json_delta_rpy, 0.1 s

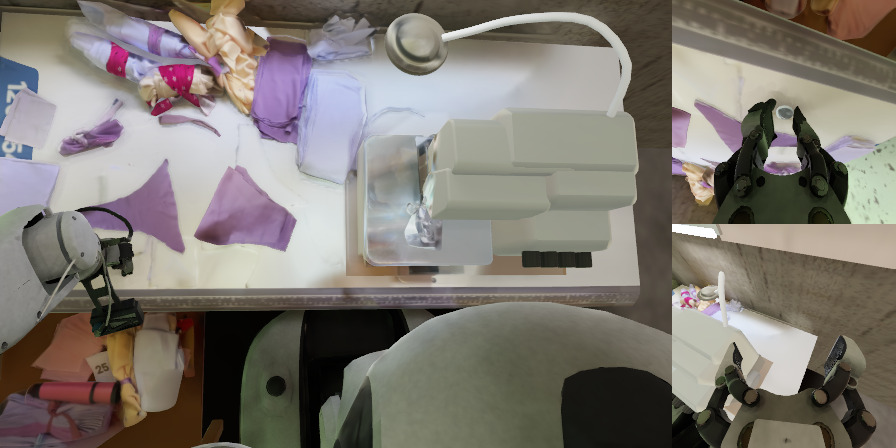R 354 -441 337, 88 39 -27, 40 -92 -1, 121. L 226 473 14, 0 0 -100, -23 97 0, 21. Camera 159 190 859, 13 -12 -98, -6 -99 11

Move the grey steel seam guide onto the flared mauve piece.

{"left": {"position": {"x": 0.0, "y": -0.9, "z": 0.1}, "rotation": {"roll": -0.5, "pitch": -0.1, "yaw": 0.0}, "grip": 0.28}}
